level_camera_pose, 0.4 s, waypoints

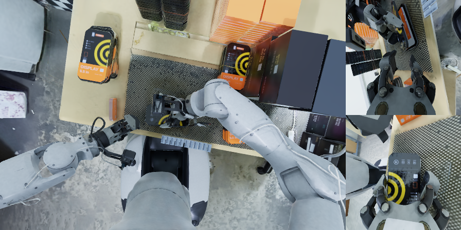R -41 683 -75, -72 64 -27, 4 42 91, 92. L -138 637 -105, 72 61 32, -33 71 -62, 33. Camera 717, 0 99 -11, 100 0 0
R490671231428564473504542591092 L465659224572561532467571438033

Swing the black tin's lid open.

R490671231428564473504542591075 L468660222575554538480573435034
